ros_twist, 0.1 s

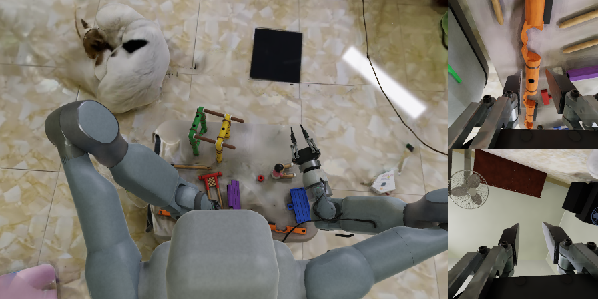R 483 -252 185, 97 22 -4, -22 93 -30, 30. L 212 0 43, -1 -34 -94, 99 -14 4, 29. Camera -4 -2 1285, 35 -1 -94, -1 -100 0

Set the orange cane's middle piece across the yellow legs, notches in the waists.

right_twist: {linear: {x: 0.000, y: 0.000, z: 0.000}, angular: {x: 0.00, y: 0.00, z: 0.00}}
right_gripper: {position: 0.030}
left_twist: {linear: {x: -0.005, y: -0.028, z: -0.042}, angular: {x: -0.03, y: -0.01, z: -0.01}}
left_gripper: {position: 0.029}
